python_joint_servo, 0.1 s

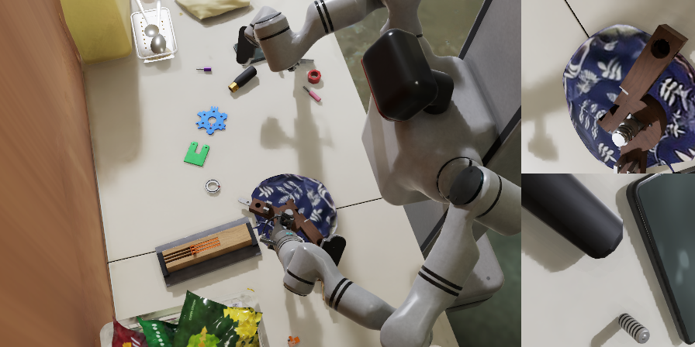R joints -99 -104 -92 -82 -120 32 325, 119 -471 25, -38 -33 -86, -27 -86 44, 24. L joints -38 -83 132 87 87 52 -4, 294 44 101, 0 -61 -79, 50 68 -53, 36. Camera 436 542 1385, -9 -44 -89, -98 21 0
right.servo_j([-1.732, -1.816, -1.613, -1.425, -2.099, 0.560, 5.671])
right.gripper.move(0.024)
left.servo_j([-0.661, -1.455, 2.309, 1.526, 1.514, 0.910, -0.077])
left.gripper.move(0.036)

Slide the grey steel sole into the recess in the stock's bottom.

right.servo_j([-1.732, -1.816, -1.613, -1.425, -2.099, 0.559, 5.671])
right.gripper.move(0.020)
